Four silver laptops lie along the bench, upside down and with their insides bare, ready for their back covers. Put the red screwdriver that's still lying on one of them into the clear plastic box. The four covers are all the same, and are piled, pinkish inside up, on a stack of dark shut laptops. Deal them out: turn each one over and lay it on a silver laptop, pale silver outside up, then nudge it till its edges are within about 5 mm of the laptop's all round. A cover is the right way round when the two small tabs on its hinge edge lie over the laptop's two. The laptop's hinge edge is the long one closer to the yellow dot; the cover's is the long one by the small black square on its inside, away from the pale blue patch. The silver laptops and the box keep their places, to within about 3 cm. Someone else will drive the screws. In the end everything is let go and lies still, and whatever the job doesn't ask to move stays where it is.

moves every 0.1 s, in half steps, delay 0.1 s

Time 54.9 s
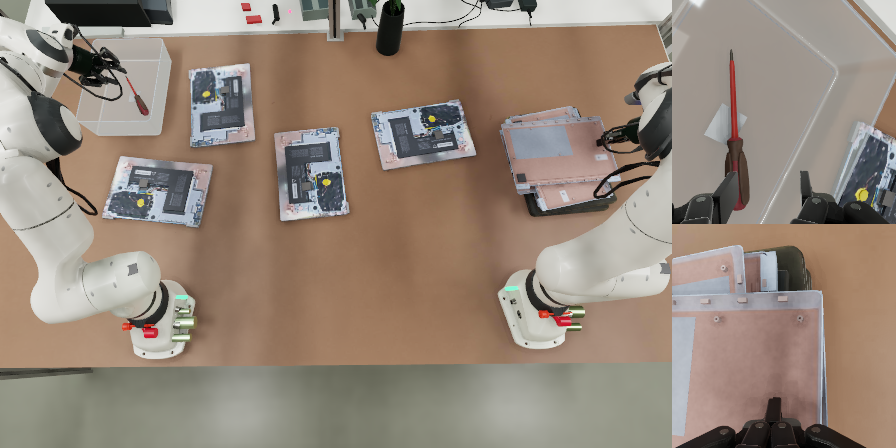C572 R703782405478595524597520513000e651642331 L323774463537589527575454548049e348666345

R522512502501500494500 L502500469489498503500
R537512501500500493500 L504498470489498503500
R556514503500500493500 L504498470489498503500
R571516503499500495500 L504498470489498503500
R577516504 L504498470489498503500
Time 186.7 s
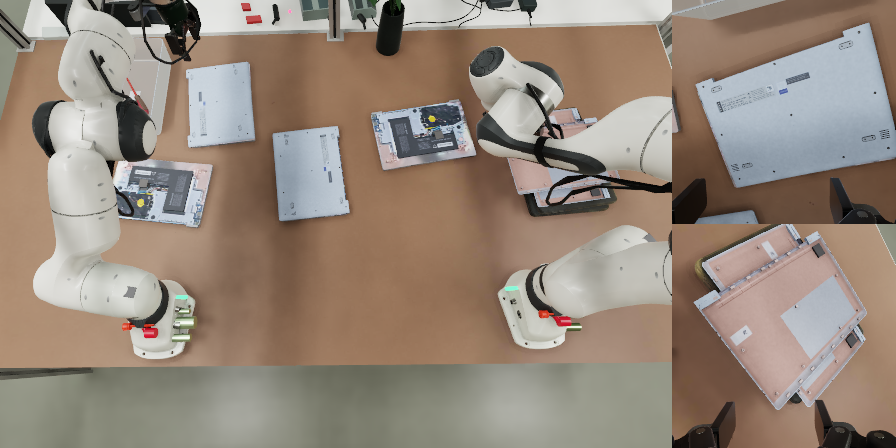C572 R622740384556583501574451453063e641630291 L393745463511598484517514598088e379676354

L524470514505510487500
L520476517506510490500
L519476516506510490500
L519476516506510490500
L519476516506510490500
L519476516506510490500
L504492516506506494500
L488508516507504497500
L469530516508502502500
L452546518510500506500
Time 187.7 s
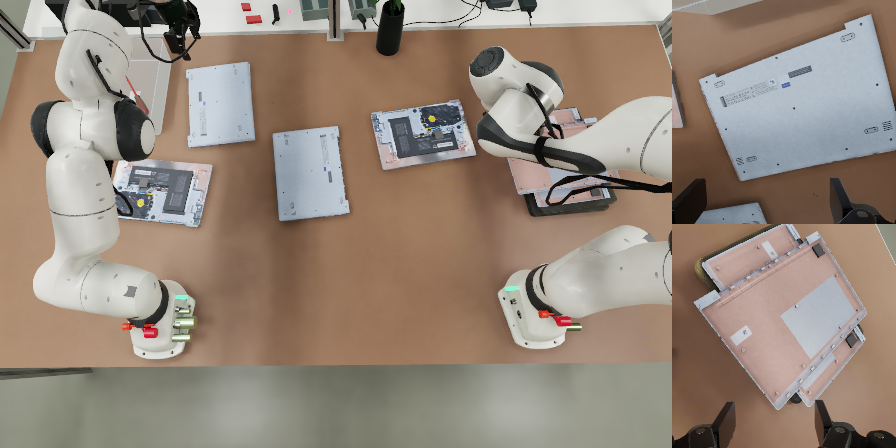C572 R622740384556583501574451453063e641630291 L392746463512598483517515597088e379675354

L452544518509500508500
L451542512511500509500
L449540511511500509500
L444542511512498512500
L462524510509500508500
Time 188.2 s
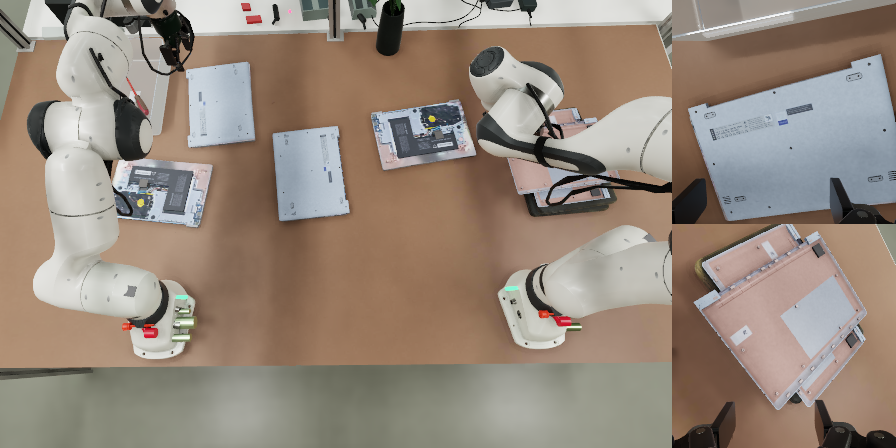C572 R622740384556583501574451453063e641630291 L380761463505599485511515598088e378675354

L463526511509500508500
L463530515511498509500
L455542517512496512500
L469528516511498509500
L468534518512498512500
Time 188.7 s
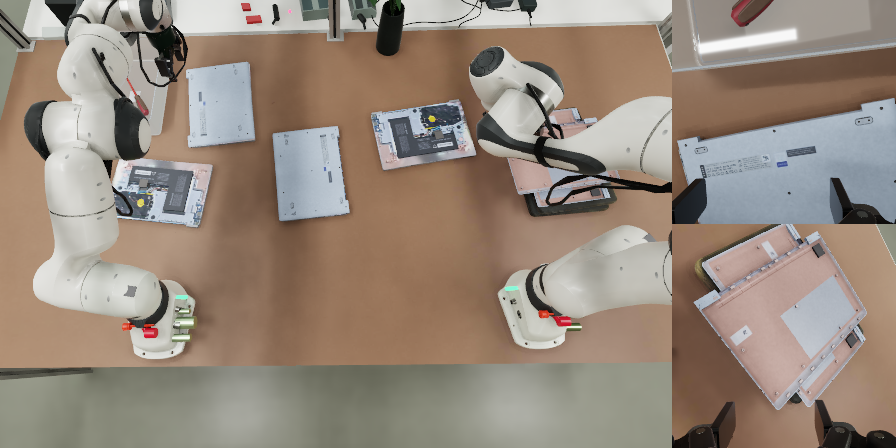C572 R622740384556583501574451453063e641630291 L371770462501599486506514599088e377675354

L468542523513496513500
L461552523514496515500
L474540524512498512500
L476548525512496514500
L477554531513494517500
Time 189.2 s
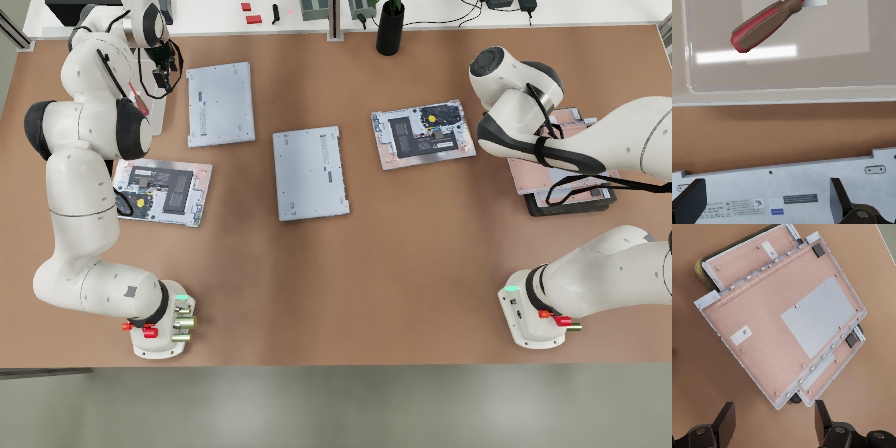C572 R622740384556583501574451453063e641630291 L362780461494599488500512599088e377675354

L473566533514492520500
L483550532513496517500
L489552533515494518500
L495548536515494521500
L497546536515494521500
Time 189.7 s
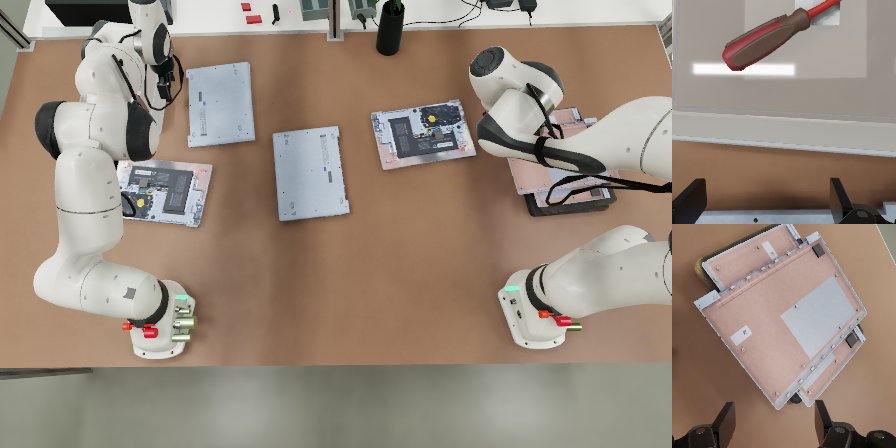C572 R622740384556583501574451453063e641630291 L356794460484598490491509599088e380680356

L502534536513496517500
L507530535513498513500
L508524537513500510500
L511520537512502507500
L511516537510504506500
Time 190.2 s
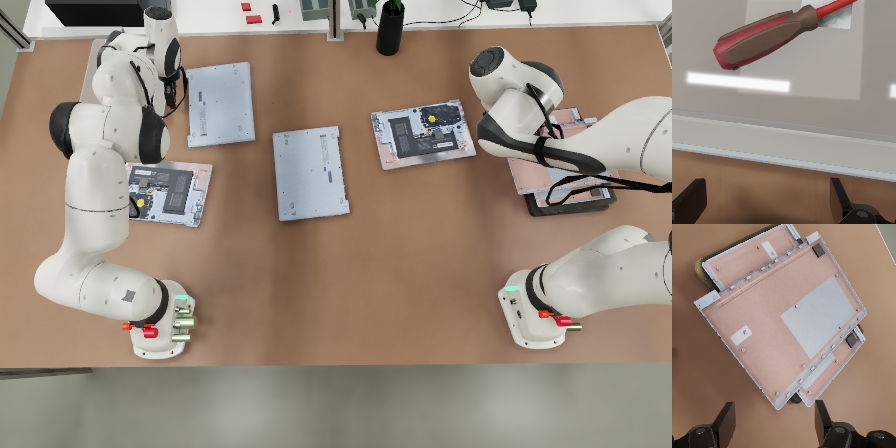C572 R622740384556583501574451453063e641630291 L355801460477597492486505599088e383683358

L513512536510504506500
L515510537509504505500
L518508536510506503500
L520508540510506503500
L520506540510506503500
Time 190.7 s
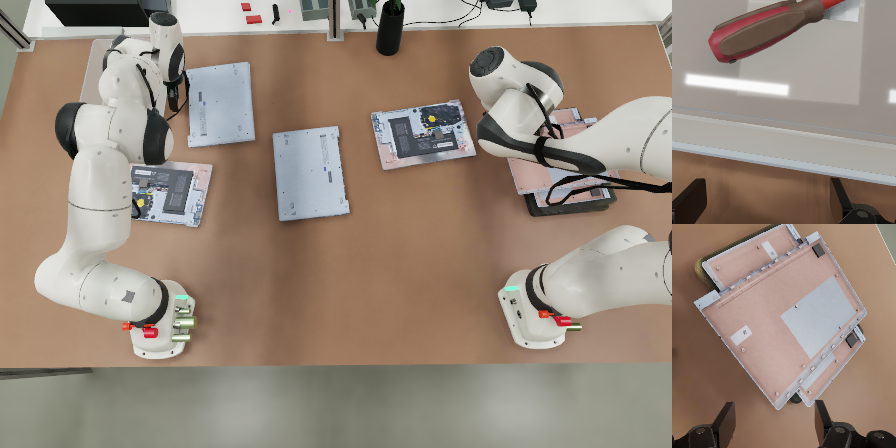C572 R622740384556583501574451453063e641630291 L355805460476597492484504599088e384685358

L519502539508506502500
L516498540508506502500
L515494541508506502500
L514492543508506502500
L514492543508506502500
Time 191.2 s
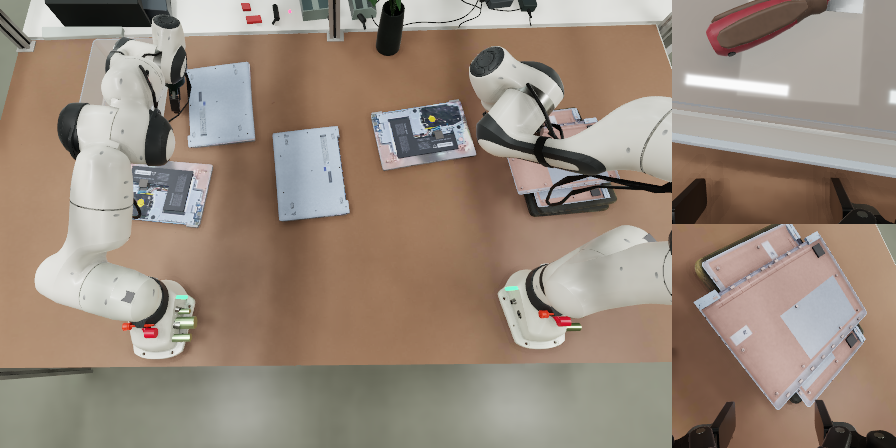C572 R622740384556583501574451453063e641630291 L356806460475597492484504599088e384686359

L514492543509506501500
L514492543509506501500
L515492541509506501500
L515492541509506501500
L515492541509506501500
L515492541509506501500
L515492541509506501500
L513494536508506502500
L510498527503506502500
L507500516
L502502508
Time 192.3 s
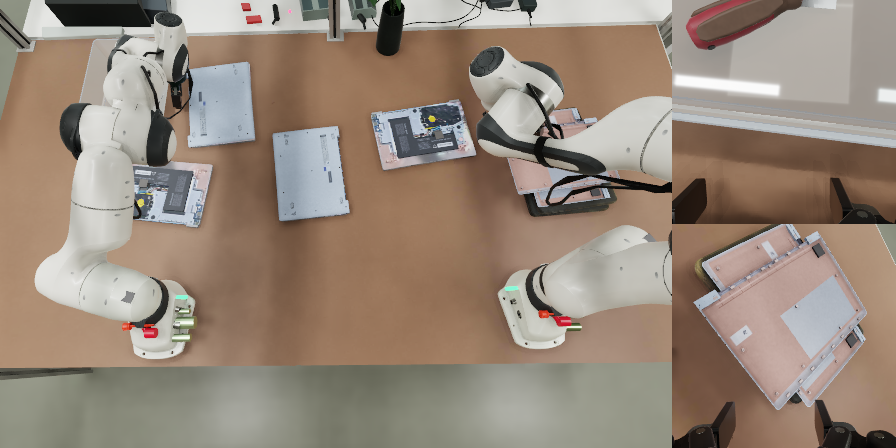C572 R622740384556583501574451453063e641630291 L358805464475597496487501599088e385687359

L500502504
hold
hold
hold
hold
hold
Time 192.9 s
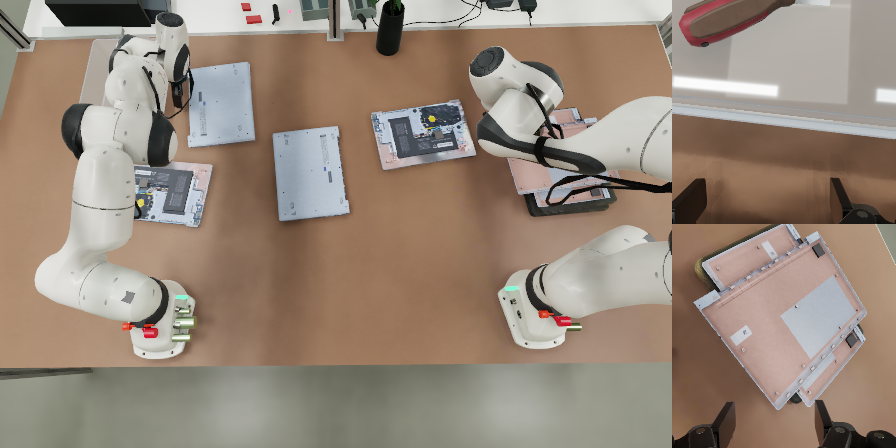C572 R622740384556583501574451453063e641630291 L358806465474597496487500599088e385688359

hold
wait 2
L503502499
L507504500
L512506500
L516508500
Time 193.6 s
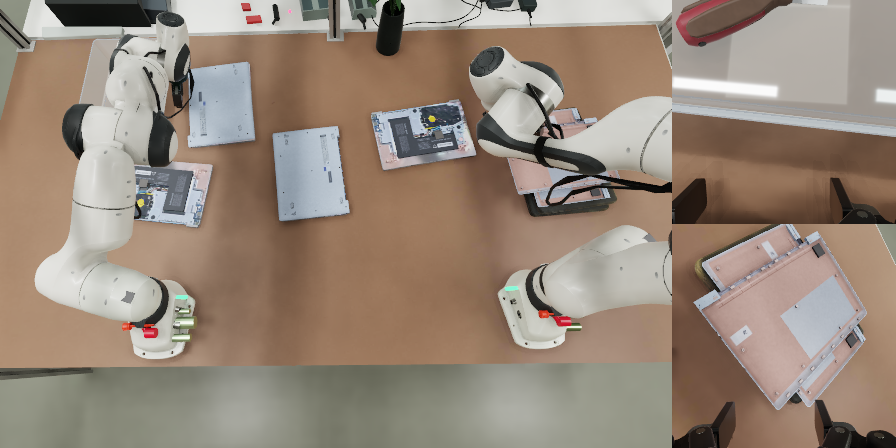C572 R622740384556583501574451453063e641630291 L358806465474597496487500599088e385689359

L523506500
L528504500
L526502499
L524500498
L523500500
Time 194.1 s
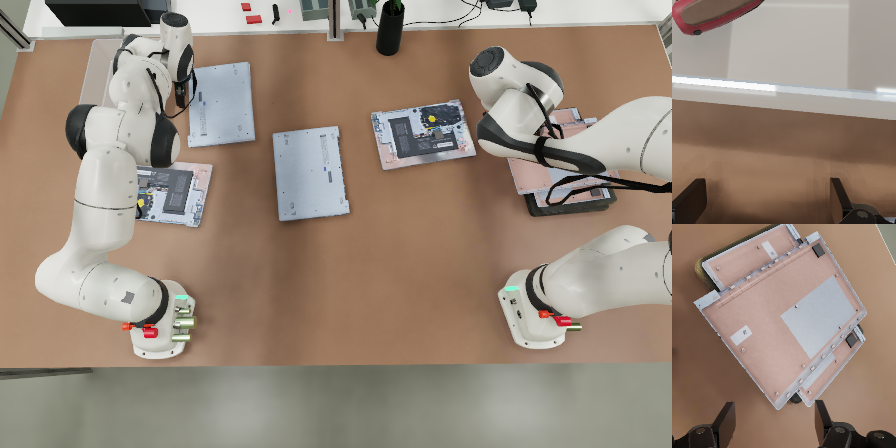C572 R622740384556583501574451453063e641630291 L360807466474596496489501599088e385690359

L520500498
L518502497
L518502497
L516502496
L516502496
L516502496
L516502496
L516502496
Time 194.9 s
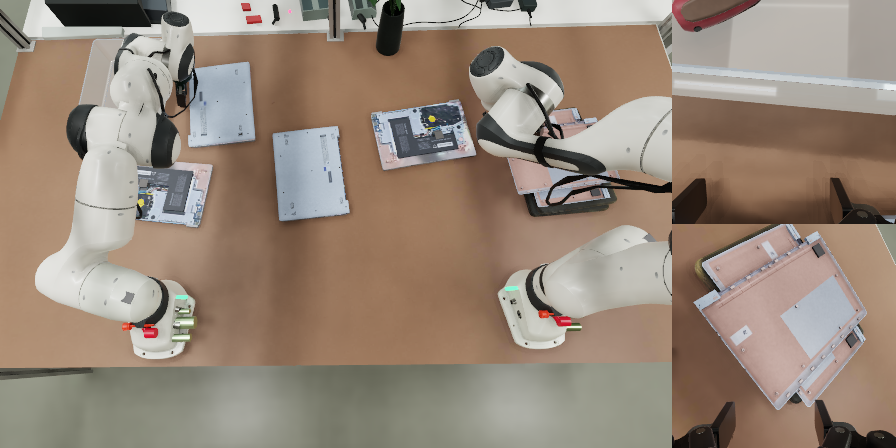C572 R622740384556583501574451453063e641630291 L361806466474596496488501599088e386690359

L515502498
L511502497
L508502498
L508502498
L508502498
L508502498
L500494496
L491486495
L485462493
L478438494
L482424499502512497500
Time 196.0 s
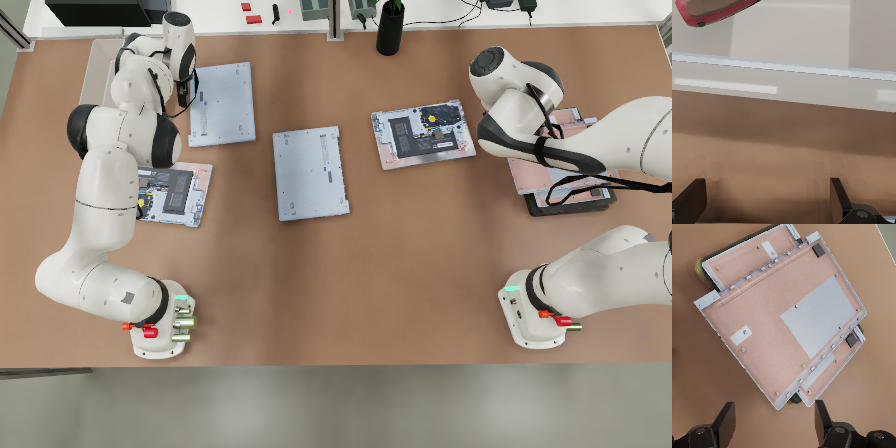C572 R622740384556583501574451453063e641630291 L362805466474596496487500599088e386689359

L485420502503524495500
L493430512503540495500
L502446520503550495500
L517460538506556494500
L527468551508558495500
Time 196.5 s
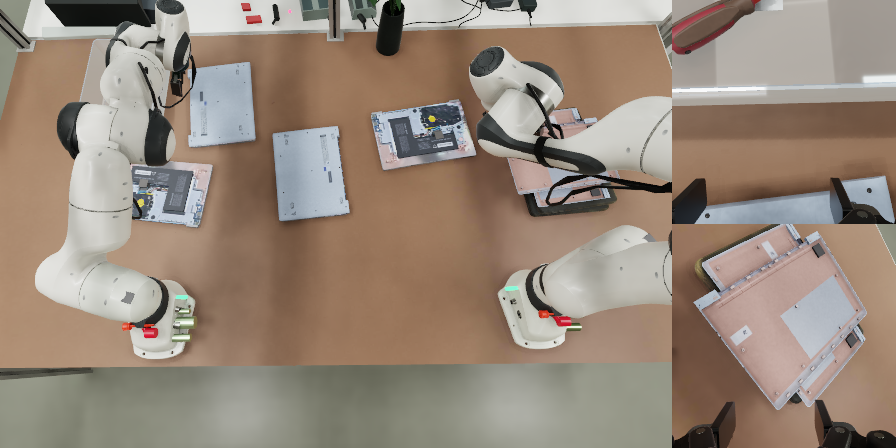C572 R622740384556583501574451453063e641630291 L364794472476597503507499600088e385684358

L534474564508560498500
L536474575508560498500
L521478562507546500500
L519486570509546501500
L520496580510548503500
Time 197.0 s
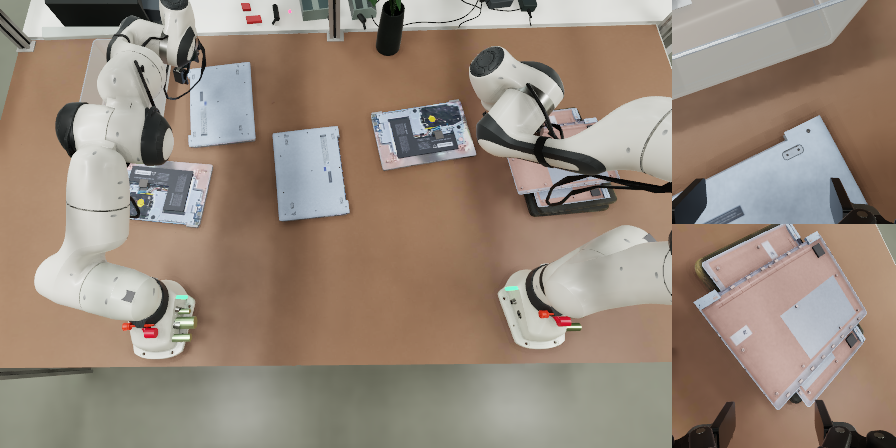C572 R622740384556583501574451453063e641630291 L372790480480597512534496594088e384685358

L527502591511556504500
L531506596513558505500
L531510596515560507500
L529514592515560509500
L524518584515560509500
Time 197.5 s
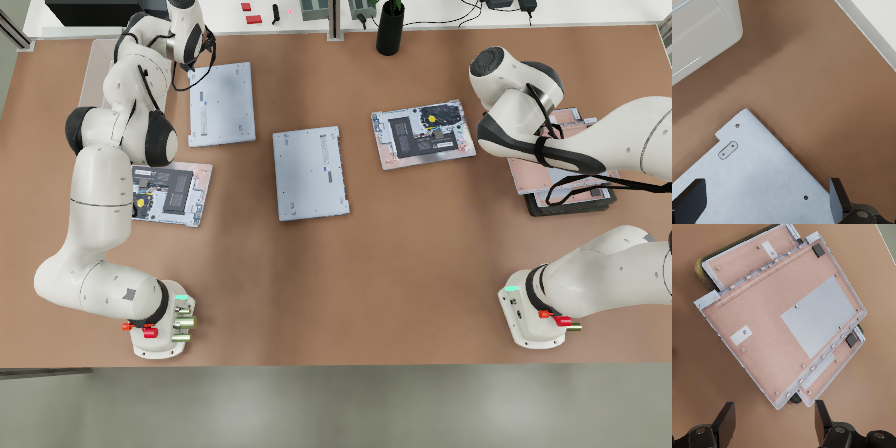C572 R622740384556583501574451453063e641630291 L382790494484596523564492576088e383694361

L522520581516560512500
L516522570516560512500
L513522564518560513500
L510524553519560516500
L507526546519560516500
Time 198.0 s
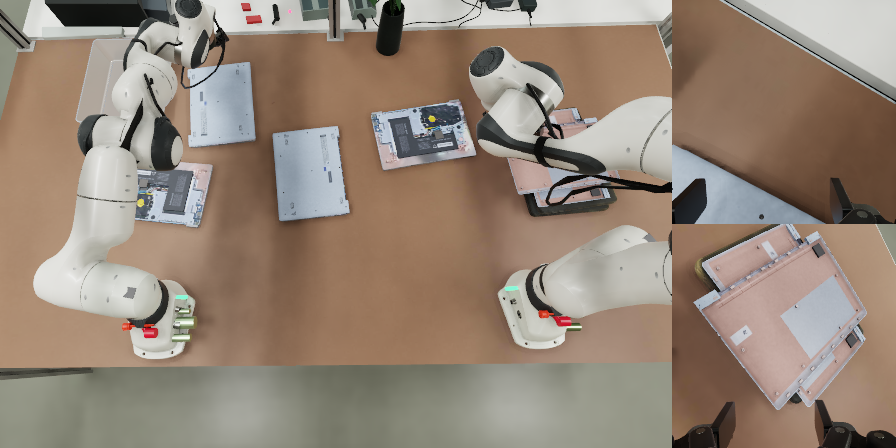C572 R622740384556583501574451453063e641630291 L388795503488593535586492550088e382704363

L504526535517558517500
L503528530517558517500
L499528521516548516500
L497528512512538512500
L495526504508528510500
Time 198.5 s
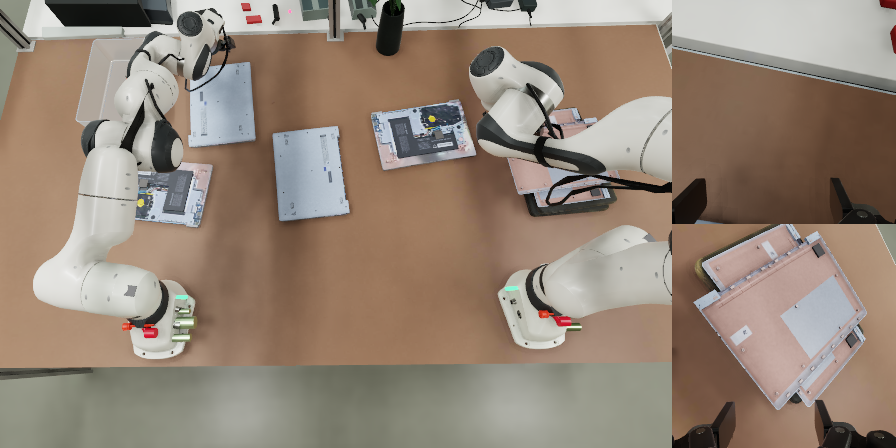C572 R622740384556583501574451453063e641630291 L390799508492589545597497524088e380708364

L496520502507522509500
L494516499506516506500
L495516497504512505500
L494516494505510503500
L494516494503508502500
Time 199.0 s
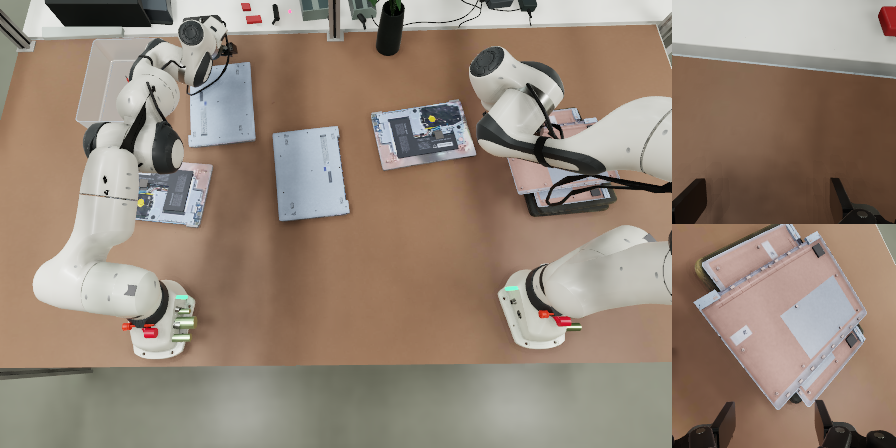C572 R622740384556583501574451453063e641630291 L390803508493588548599499516088e380711364

L491510495503508502500
L491506495502508504500
L492502498502506504500
L491500499502506504500
L491500499502506504500
L491500499502506504500
L491500499502506504500
L491500499502506504500
L491500499503506502500
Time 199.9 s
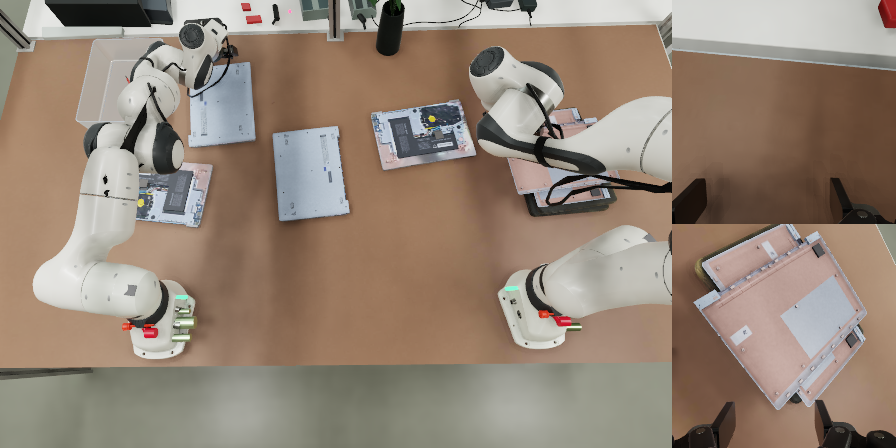C572 R622740384556583501574451453063e641630291 L391805508493587548599499515088e380711364

L490500497
L490500497
L493498496
L495494497
L497494498
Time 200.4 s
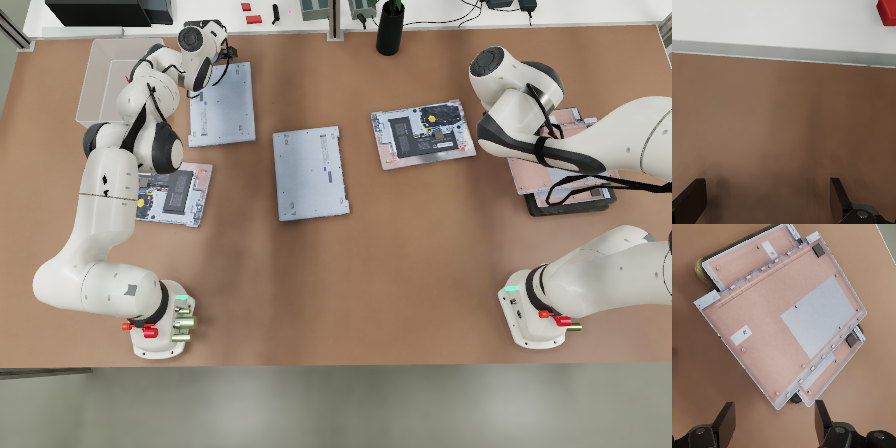C572 R622740384556583501574451453063e641630291 L390806508494587549599499513088e379711364

L497494498
L497494498
L497494498
L497494498
L497494498
L495494497
L496496495
L496496495
L498496496
L498498496
L498498496
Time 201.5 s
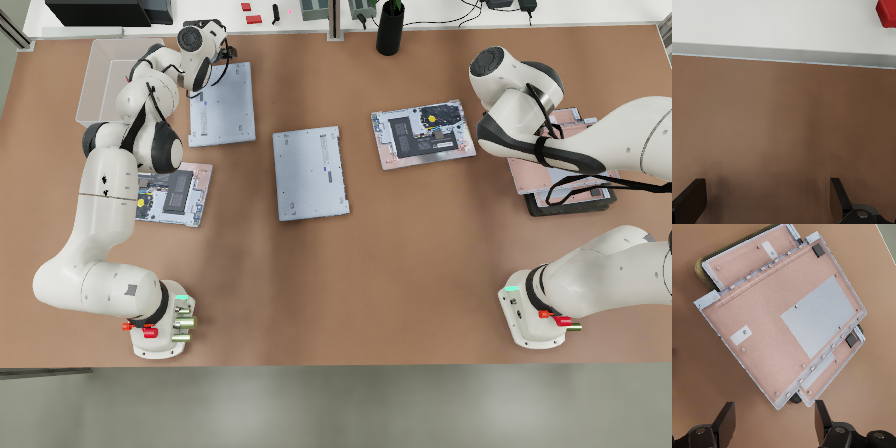C572 R622740384556583501574451453063e641630291 L390806508494587550599499513088e379711364

L498498496
L498498496
L498498496
L498498496
L499498497
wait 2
L501502494
L502506489
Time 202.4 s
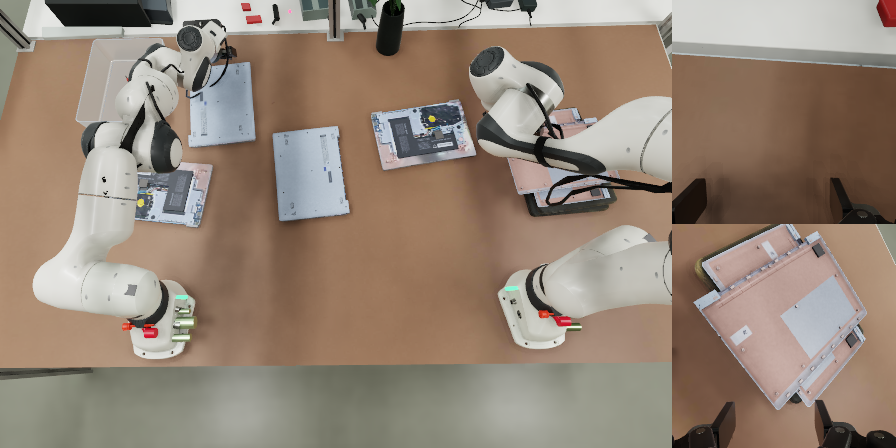C572 R622740384556583501574451453063e641630291 L389805507494587549599500513088e379710364

L503504483
L503504479
L504500477
L504498477
L504496477
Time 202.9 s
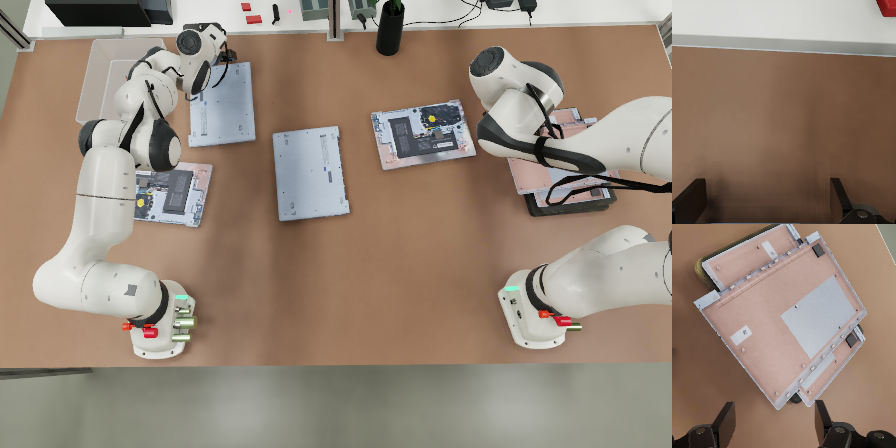C572 R622740384556583501574451453063e641630291 L390806505494587550599500512088e379707364

L504496481
L504498486
L504502489
L506506490
L505508491
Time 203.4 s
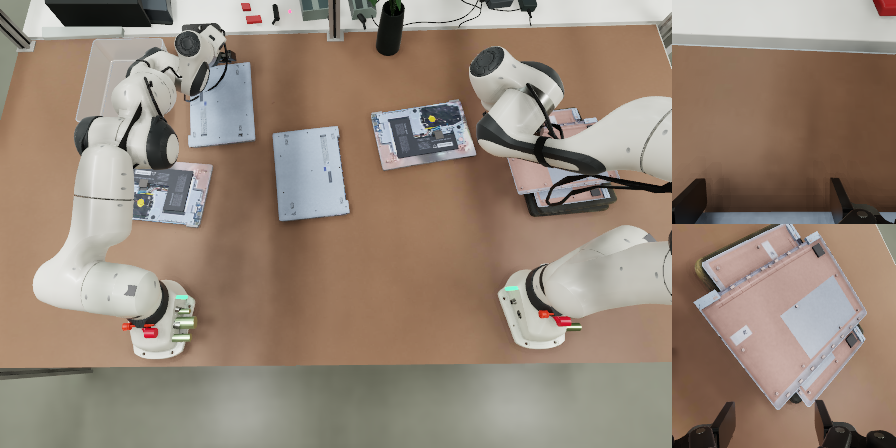C572 R622740384556583501574451453063e641630291 L389805503495586550599500511088e380703363

L507508492
L507508492
L507508492
L507508492
L507508492
L507508492
L506508494
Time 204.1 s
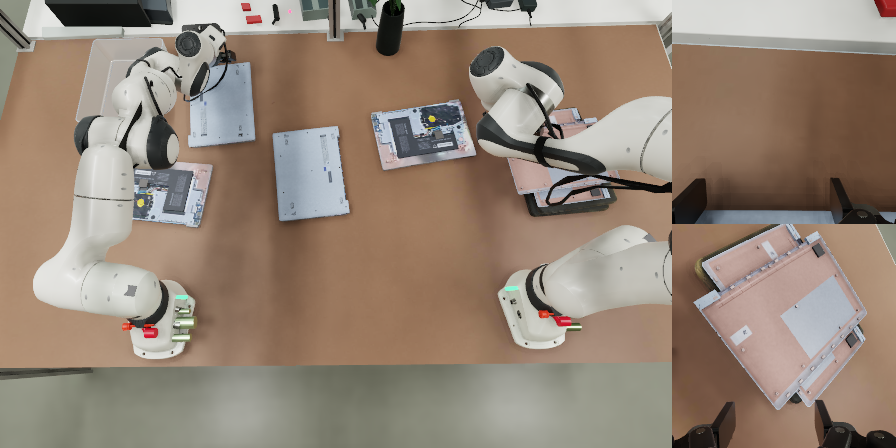C572 R622740384556583501574451453063e641630291 L389805503494586550599500512088e380703363

L506508494
L506508494
L506508494
L505500503
L503492511
L503466518
L502442524
L504404512490494497500
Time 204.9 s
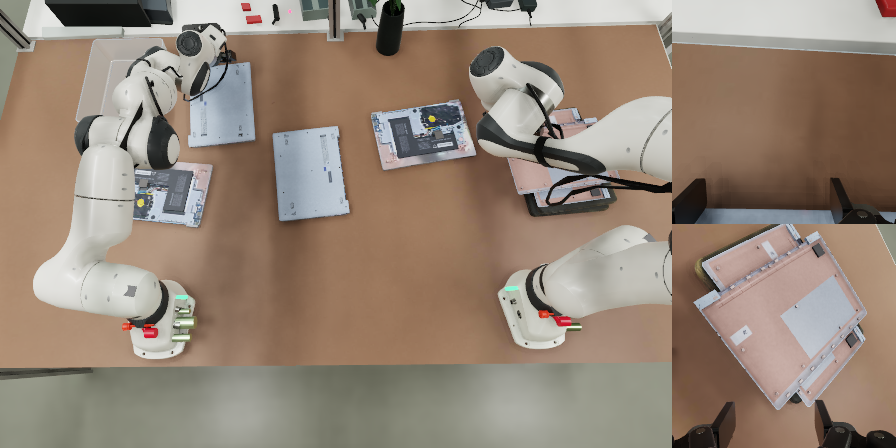C572 R622740384556583501574451453063e641630291 L390804503493586550599500513088e380702363

L505372496482488491500
L509354466475482487500
L514346441471478483500
L518354415470476480500
L522366397467476480500
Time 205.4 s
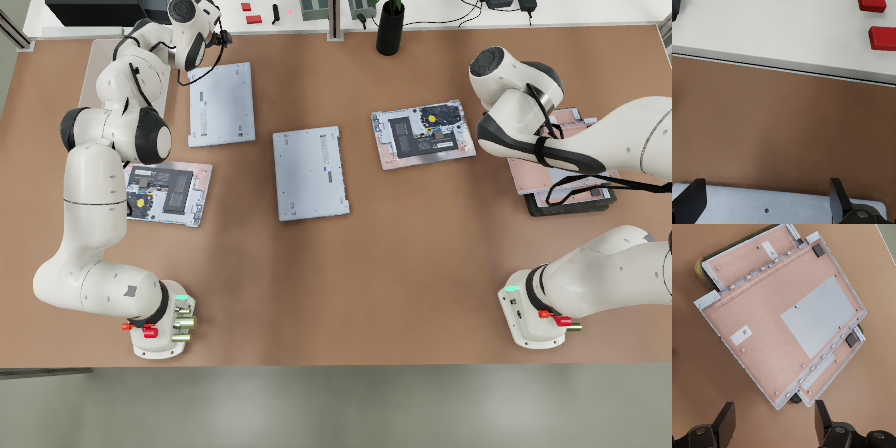C572 R622740384556583501574451453063e641630291 L391780499492592538597499523088e381686358

L523376383467476480500
L526380378469478481500
L528382375471478483500
L530382376472478485500
L532382377472478485500
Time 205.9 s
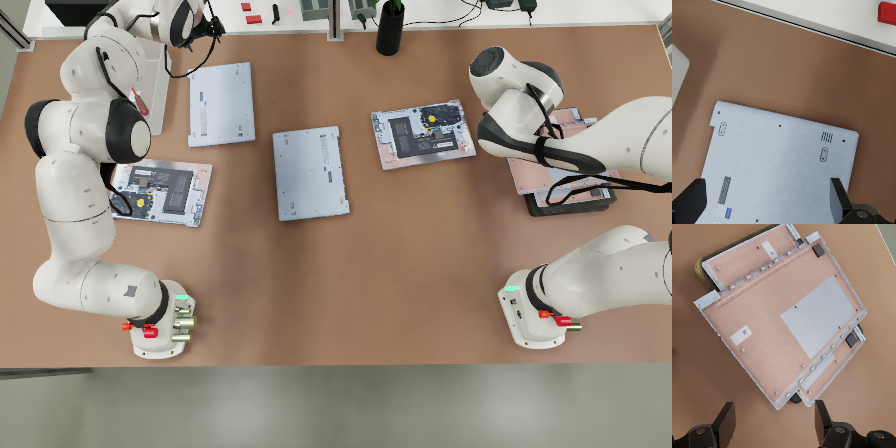C572 R622740384556583501574451453063e641630291 L394761481494598520593498537088e380668349

L535380379473478486500
L534384390475478487500
L533388398477478488500
L528406421478482489500
L526422441483486490500
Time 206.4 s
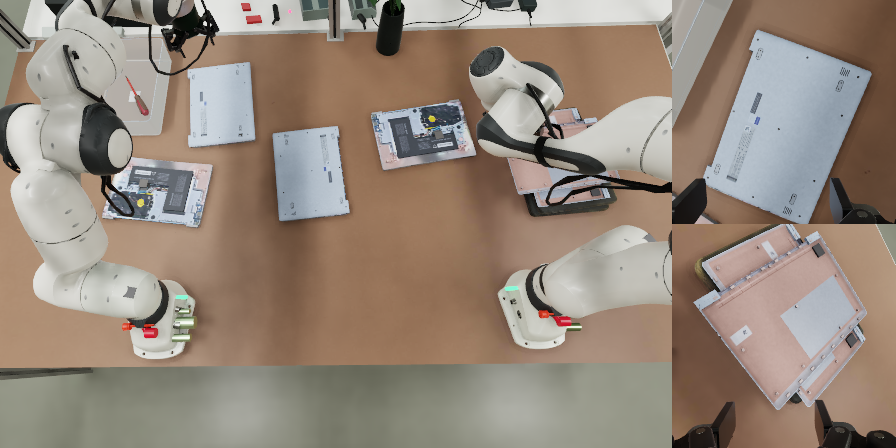C572 R622740384556583501574451453063e641630291 L398741459496600502587503550088e380655338

L523450469490492489500
L522472495496496491500
L521484508499498490500
L521490512501500491500
L520490514501500491500
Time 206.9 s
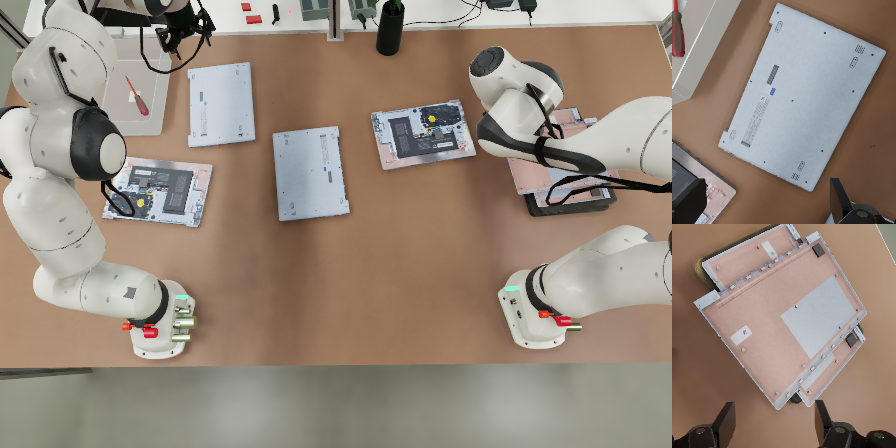C572 R622740384556583501574451453063e641630291 L398734451497600496584505554088e380651334

L519488516501500491500
L519488516501502491500
L519488516502502492500
L520486517502502492500
L520486517502502492500
L519486519502502492500
L517486517502502492500
L517486517502502492500
L517486517502502492500
L517486517502502492500
L517486517502502492500
L515486518502502492500
L510488518501502494500
L505494515
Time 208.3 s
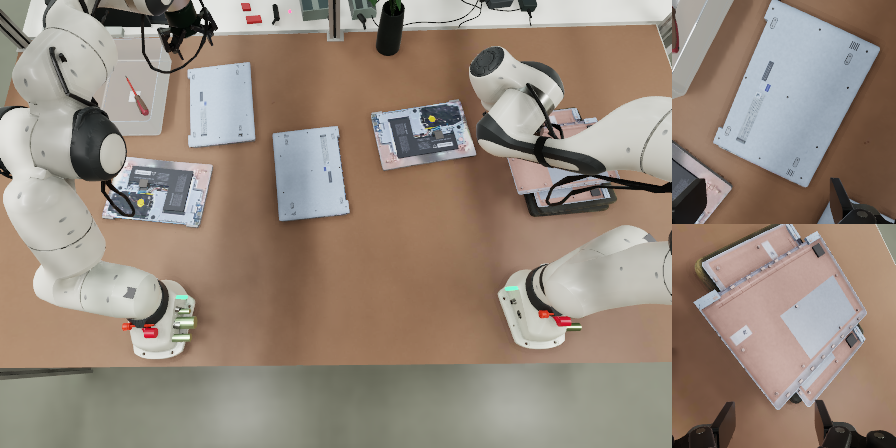C572 R622740384556583501574451453063e641630291 L400733451499600496584503555088e380651334

L502498513
L501500510
L501500510
L501502510
L501502510
L501502510
R496522507495498492480 L501502510
R493544512491496483480 L501502510
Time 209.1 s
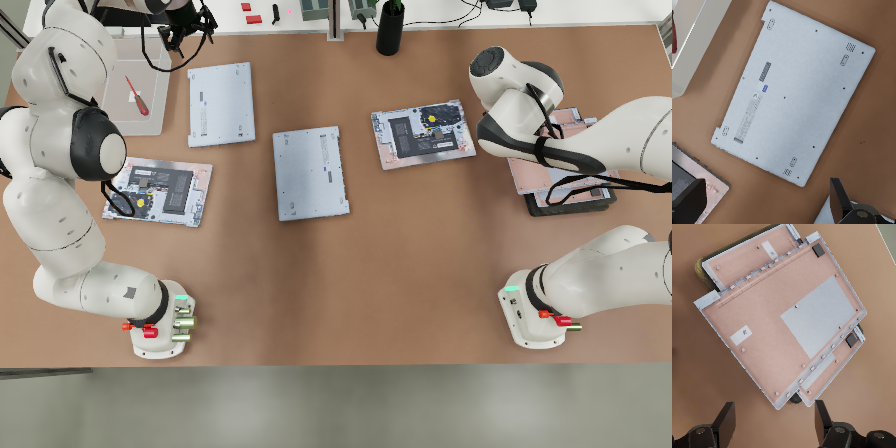C572 R622740384556583501574451453061e640630292 L401732452499600496584503555088e380651334

R488572521488492474483 L499502509
R483592529484490465493 L499502509
R480584533486492468500 L499502506
R480590537484494465500 L500502504
R481590540483494462500
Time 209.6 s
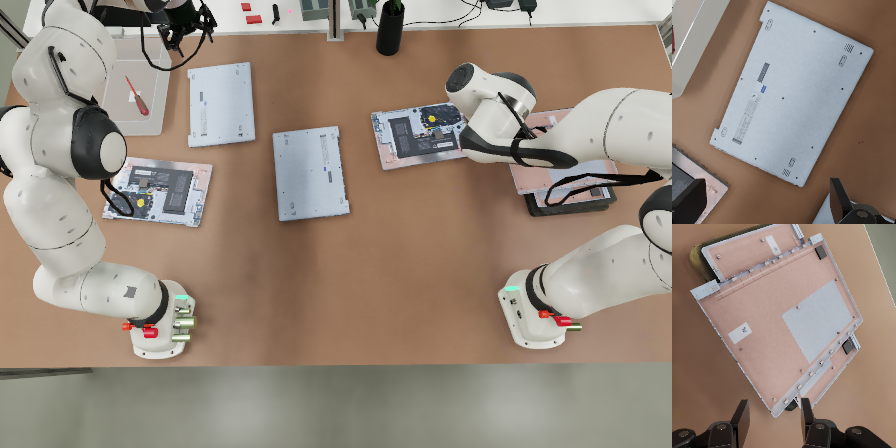C572 R622752385567574498568437462042e630633305 L401732453500600496584502555088e380652335

R482580538484494465500
R481588540483494462500
R483594541481494458500
R486580536484496465500
R487586537481496461500
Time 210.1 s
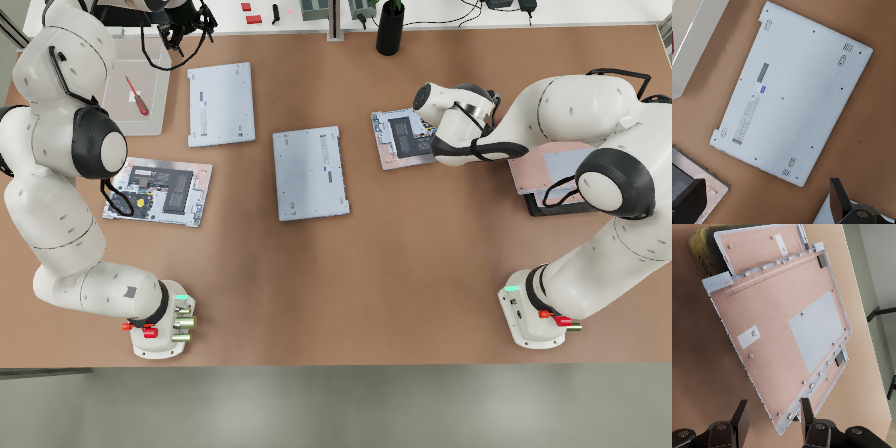C572 R621764389580560494556422473042e616640322 L401732453500600496584502554088e380652335

R490590536479494457500
R496588535475494452500
R499592532472494450500
R510586529469496451500
R520580528466498452500
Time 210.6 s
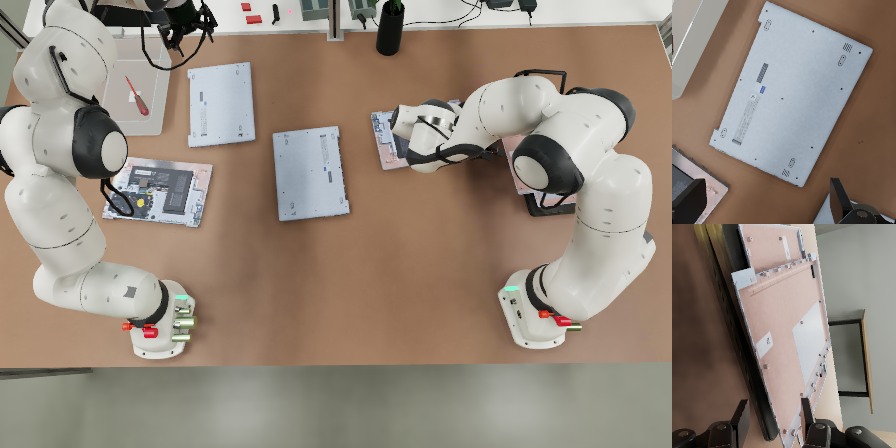C572 R622777392593536491535407485042e601658338 L401732453500600496584502554088e380652336

R535560523474500466500
R545544518483500478500
R553524513490500489500
R553506509493500496500
R539500505
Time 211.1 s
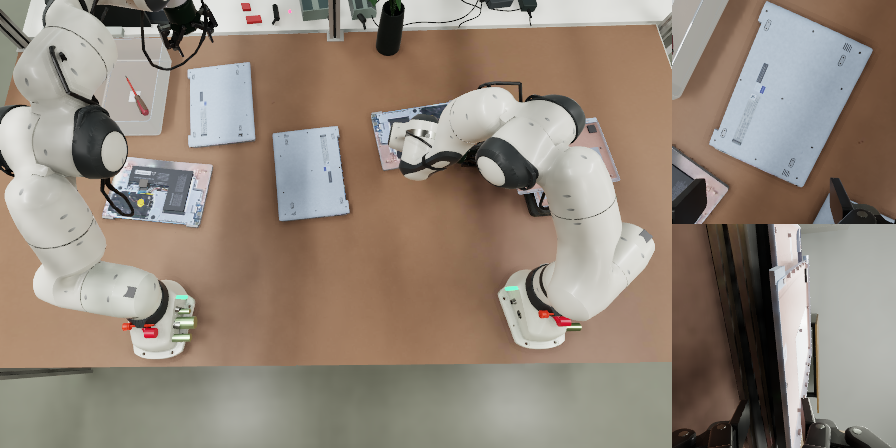C572 R630786395598516488516401496042e594674347 L401732453500600496584502554088e380652336

R538504499493498503500
R535506496495498504500
R534508495494498506500
R529510494496498507500
R528510496496498507500
